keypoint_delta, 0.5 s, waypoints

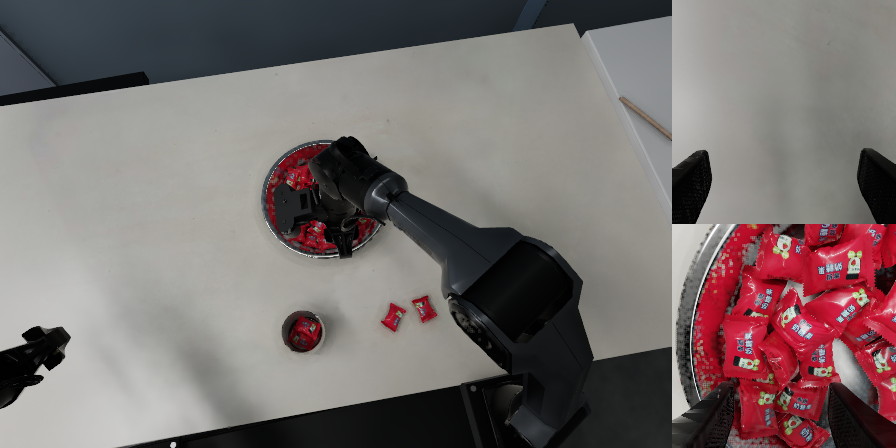R -4 702 238, -1 100 1, -14 -2 99, 53. L -418 600 12, -12 91 40, 81 -14 56, 84. Camera 760, -1 95 31, 100 1 0

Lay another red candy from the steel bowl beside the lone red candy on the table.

R488495527508500506496500495 L500500500504500502496501497
